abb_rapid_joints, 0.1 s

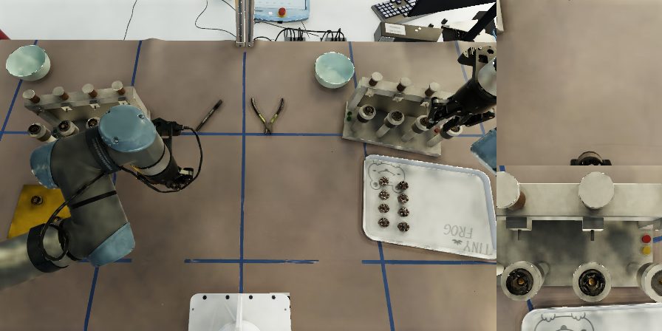R joints 64 -79 104 -91 129 47, 530 -514 185, 0 0 -100, -22 -98 0, 39. L joints -32 -120 -106 -86 -111 -67, 398 176 109, 0 0 -100, -1 -100 0, 24. Camera 186 -21 802, 35 0 -93, 0 -100 0
T_ROB_R: MoveAbsJ [64.4,-79.4,103.8,-91.0,128.9,46.8], vmax, fine, tool0;
T_ROB_R: g_MoveTo 38.7;
T_ROB_L: MoveAbsJ [-31.7,-119.7,-105.7,-86.4,-111.5,-66.6], vmax, fine, tool0;
T_ROB_L: g_MoveTo 24.3;

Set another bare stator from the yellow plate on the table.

T_ROB_R: g_MoveTo 39.0;
T_ROB_L: MoveAbsJ [-29.7,-134.4,-92.1,-86.1,-110.1,-68.1], vmax, fine, tool0;
T_ROB_L: g_MoveTo 0.0;
